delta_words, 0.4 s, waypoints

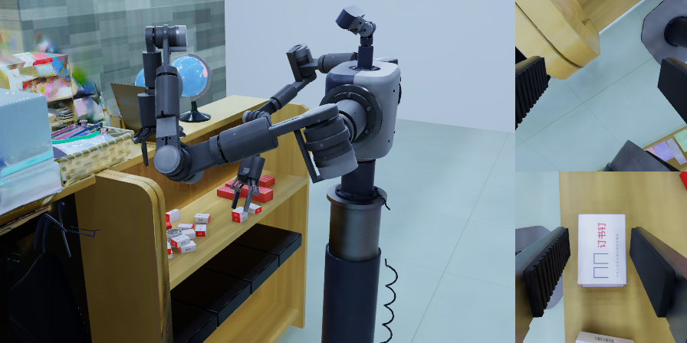R -63 831 1903, -26 87 -42, -85 0 53, 44. L -263 512 1474, 2 100 0, 90 -2 43, 74. Camera 883, 0 34 94, 100 0 0

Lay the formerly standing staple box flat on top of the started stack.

R right 34 up 16 away 55 tipaway 10 cw 7 tipright 8 open 22 L right 0 tipaway 0
